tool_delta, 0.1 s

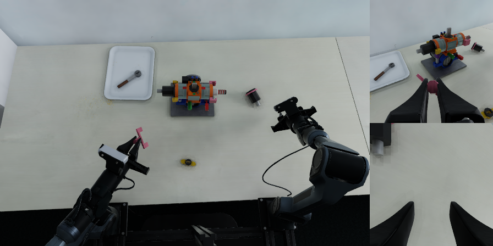R 415 930 380, 10 73 67, 84 -43 34, 43. L -143 784 220, 43 23 87, 89 0 -45, 14. Camera 993, 1 94 34, 100 -1 0

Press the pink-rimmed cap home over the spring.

R518459497521536509499 L500500500500500500486
